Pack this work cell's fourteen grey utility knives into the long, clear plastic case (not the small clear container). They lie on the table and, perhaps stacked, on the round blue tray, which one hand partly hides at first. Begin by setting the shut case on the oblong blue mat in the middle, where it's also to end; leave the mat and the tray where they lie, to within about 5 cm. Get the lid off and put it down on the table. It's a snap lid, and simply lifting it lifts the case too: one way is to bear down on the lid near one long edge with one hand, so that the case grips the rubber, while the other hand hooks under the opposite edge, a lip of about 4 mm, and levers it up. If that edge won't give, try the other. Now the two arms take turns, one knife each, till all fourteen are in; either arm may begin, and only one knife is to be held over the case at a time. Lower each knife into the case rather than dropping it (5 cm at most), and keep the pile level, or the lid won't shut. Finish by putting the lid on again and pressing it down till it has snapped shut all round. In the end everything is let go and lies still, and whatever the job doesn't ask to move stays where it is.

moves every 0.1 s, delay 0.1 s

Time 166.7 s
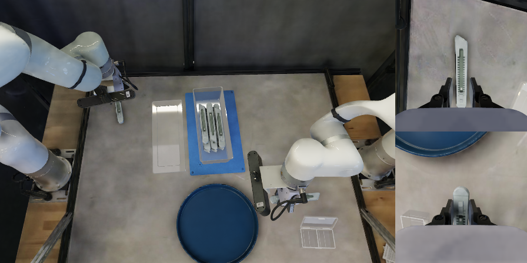C564 R557728304503599487501487401022e636602335 L421734393500600500597500525026e377600328

R446488528501528498490e470505498
R440487537501531498490e467507500
R439488546501534498490e464509503
R439489554502535498490e464511506
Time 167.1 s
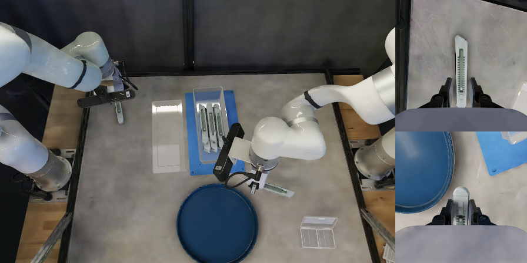C564 R535723319501599488455490411022e624605335 L421734393500600500597500525026e377600328

R443490561503536498490e464513508
R447490567503535499490e466515510
R454492571504534499490e468516512
R462494571504532499490e471517514
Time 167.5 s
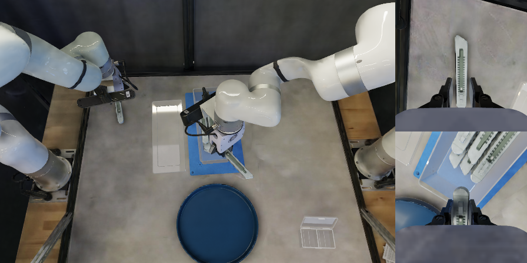C564 R514720345500600493415496447022e610611339 L421734393500600500597500525026e377600328

R470495566504529499490e475516514
R477495559504525500490e479515513
R483496549504520500490e484513511
R489498537503515500490e488510509
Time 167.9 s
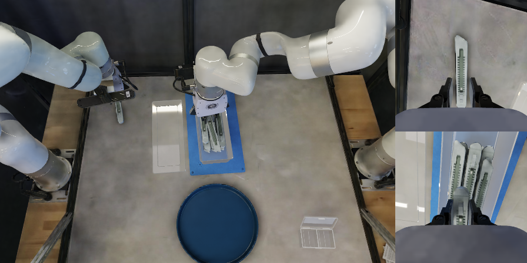C564 R505718367500600498402499479022e602616343 L421734393500600500597500525026e377600328

R493499521501508500490e493506506
R497499507e497503502
hold
hold
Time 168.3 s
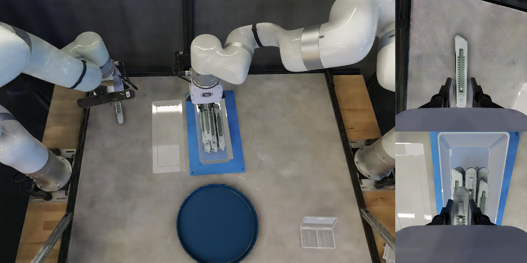C564 R503718375500600499401500490022e599619346 L421734393500600500597500525026e377600328

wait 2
R500505500
R501510500
R502513500 L500505500500500500518
R502514499 L500510500500500500518
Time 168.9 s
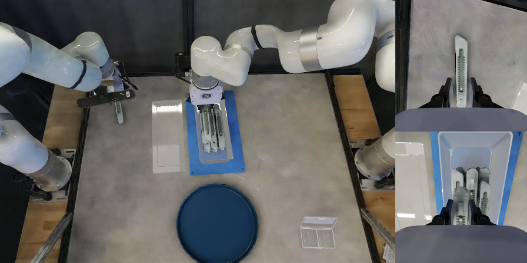C564 R503721375499600499401499490022e598619346 L421734394500600501597500525030e378601329

R501513499 L499513499500500500514
R502513499 L499513499
R501513499 L499513498
R502513499 L499513499
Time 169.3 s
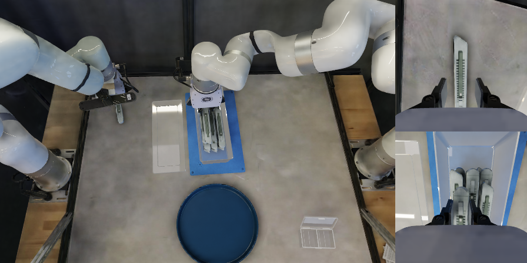C564 R503725375499600499401499490022e597620346 L421739394500600501597499525044e380601332

R502513500 L499513499
R501512500 L499512499
R501508499 L499508499
R501503499500500500514 L499503499499500500460
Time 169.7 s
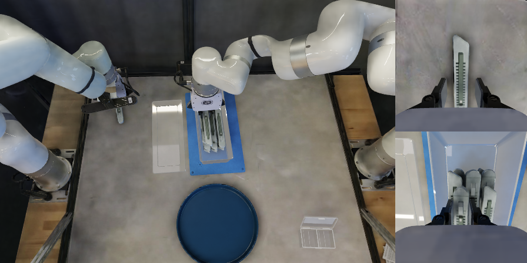C564 R503730375500600499401500490022e595621346 L421744393500600501597500525044e384602335

R501500500 L500501500500500500460
L500500500500500500467
R501500500500500500494 L500500500500500500479
R501496500500500500491 L500500500500500500479
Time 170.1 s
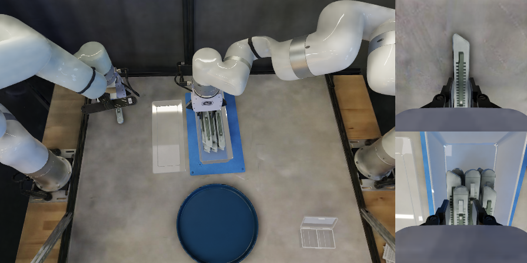C564 R504730375500600499401500490033e595621346 L421744393500600500597500525022e384602336

R501492500500500500493 L500500500500500500479
R500492500
R500491500 L500495500
R501489500 L500490500
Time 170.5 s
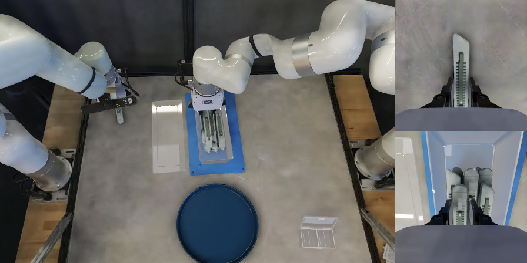C564 R504728375500600499401500490026e597620346 L420743393500600500597500525022e383601335

R500487501 L501487501
R500487501 L501487502
R500487501 L501487502
R500487501 L501487502
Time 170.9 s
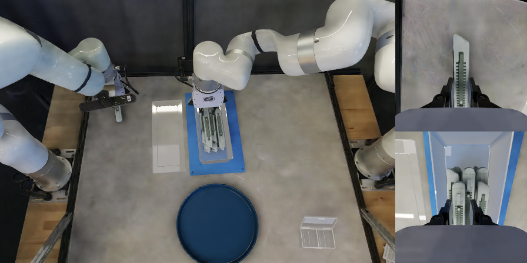C564 R505723375500600499401500490026e598619346 L420739393500600500597500525022e381601332

R500492501 L501491501
R500497500 L501496501
hold
hold
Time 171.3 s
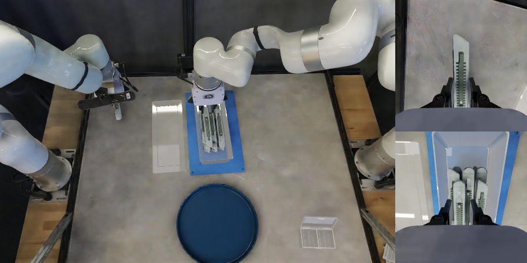C564 R504721375500600499401500490026e599619345 L421736393500600500597500525022e378601329

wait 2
R496501497e497502499
R487503488502499499500e490508496
R474506474504499498500e481515491
R463509458505499498500e474523485
R457512445507498499500e470529479
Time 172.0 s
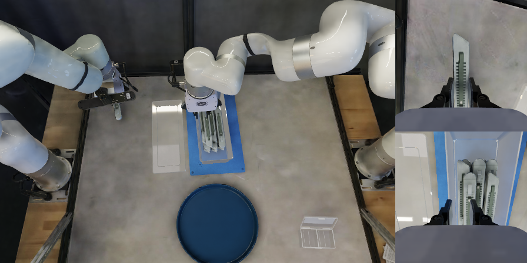C564 R498722368502600503400503490026e594623343 L421736393500600500597500525022e378601329

R456515436508498500500e470534474
R459517428508498501500e472539470
R464518425508499502500e475541467
R471518425508500503500e480542467
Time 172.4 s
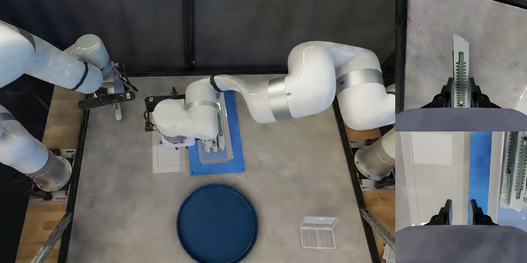C564 R480730338503598517401504491026e582638330 L421736393500600500597500525022e378601329

R478517430508500503500e485540469
R485515439506499504500e491535472
R490511453504499504500e495525479
R496506473502500502500e498516488
